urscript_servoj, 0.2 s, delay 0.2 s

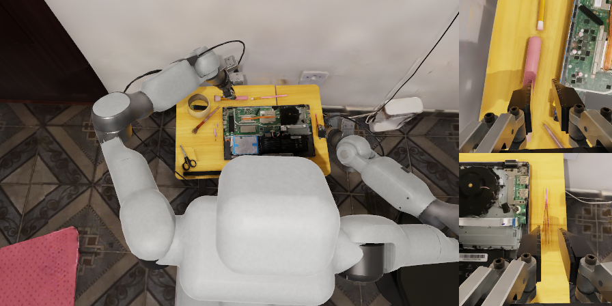R joints -46 23 -18 112 87 -25 37, 469 -280 75, 57 6 -82, 9 -100 0, 20. L joints -10 -62 64 -65 -37 38 43, 588 66 66, 11 -30 -95, -96 -29 -1, 19. Camera -36 53 1285, 30 1 -95, 5 -100 0
servoj([-0.8096, 0.3987, -0.3158, 1.9600, 1.5223, -0.4411, 0.6515]) # right
rq_move(205) # right
servoj([-0.1744, -1.0856, 1.1154, -1.1331, -0.6497, 0.6715, 0.7442]) # left
rq_move(208) # left

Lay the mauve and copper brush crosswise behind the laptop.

servoj([-0.1590, -0.8670, 1.1558, -1.4129, -0.9484, 0.7247, 0.4131]) # left
